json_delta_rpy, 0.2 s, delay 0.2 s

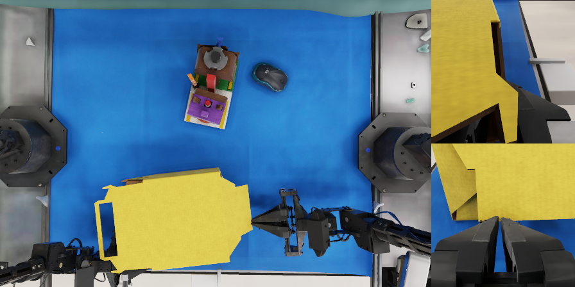R -174 -110 57, -10 97 -22, 99 10 -1, 0. L -266 131 64, 0 -100 -7, -100 0 0, 3. Camera 3 -3 722, 2 0 -100, 2 -100 0

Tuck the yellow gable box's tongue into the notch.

{"right": {"position": {"x": 0.2, "y": 0.1, "z": 2.0}, "grip": 0.01}, "left": {"position": {"x": 0.6, "y": 0.0, "z": 0.0}, "grip": 0.00}}
